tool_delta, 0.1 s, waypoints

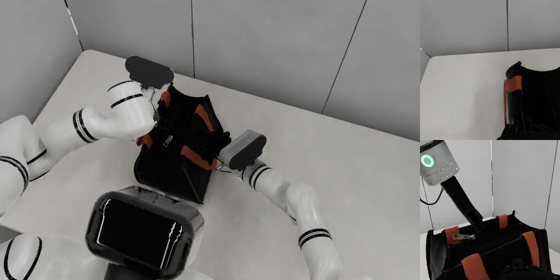R -21 879 538, -62 34 71, 75 0 66, 0. L -135 854 563, 0 87 49, 94 16 -29, 16. Camera 1012, 0 86 51, 100 0 0

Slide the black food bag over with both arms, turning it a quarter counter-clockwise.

R501496501500502500500 L501505499498501502516
